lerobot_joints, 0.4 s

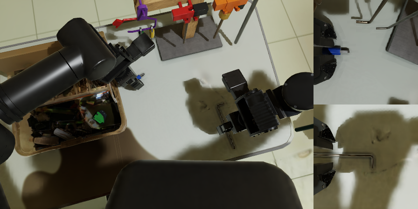R joints -98 -71 135 -136 -136 20 -59, 207 -234 6, -1 0 -100, 12 -99 0, 26. L joints -74 26 -89 -89 67 66 -4, 450 34 -15, 11 -24 -96, -92 -40 0, 15. Camera 156 24 780, 23 -5 -97, -23 -97 0
{"right_j1.pos": -97.8, "right_j2.pos": -70.7, "right_j3.pos": 134.9, "right_j4.pos": -135.7, "right_j5.pos": -135.9, "right_j6.pos": 20.4, "right_j7.pos": -58.8, "right_grip.pos": 31, "left_j1.pos": -73.8, "left_j2.pos": 26.1, "left_j3.pos": -88.8, "left_j4.pos": -89.4, "left_j5.pos": 66.9, "left_j6.pos": 66.3, "left_j7.pos": -3.8, "left_grip.pos": 18}

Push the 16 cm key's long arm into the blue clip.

{"right_j1.pos": -97.8, "right_j2.pos": -70.7, "right_j3.pos": 134.9, "right_j4.pos": -135.7, "right_j5.pos": -135.9, "right_j6.pos": 20.4, "right_j7.pos": -58.8, "right_grip.pos": 29, "left_j1.pos": -73.7, "left_j2.pos": 26.3, "left_j3.pos": -88.9, "left_j4.pos": -89.5, "left_j5.pos": 66.7, "left_j6.pos": 66.1, "left_j7.pos": -4.4, "left_grip.pos": 0}
